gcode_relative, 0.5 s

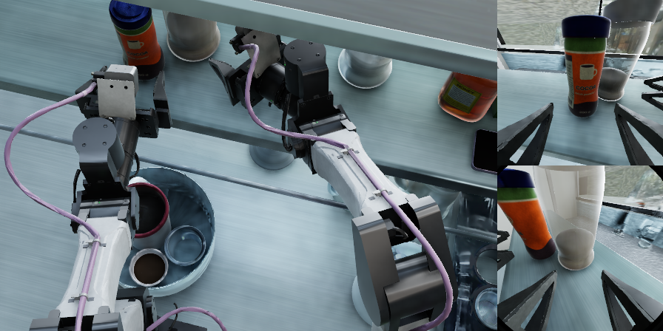R 434 150 48, 52 82 -26, 84 -54 -1, 62. L 347 285 58, 99 14 -9, 14 -99 0, 84. Camera -106 -15 881, 39 10 -92, 24 -97 0

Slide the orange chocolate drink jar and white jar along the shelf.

T1 G91 G1 X9.8 Y24.5 Z-7.1 A0.1 B0.2 C0.4 S61.7
T2 G91 G1 X45.3 Y8.0 Z-6.0 A0.0 B0.5 C-0.1 S74.9
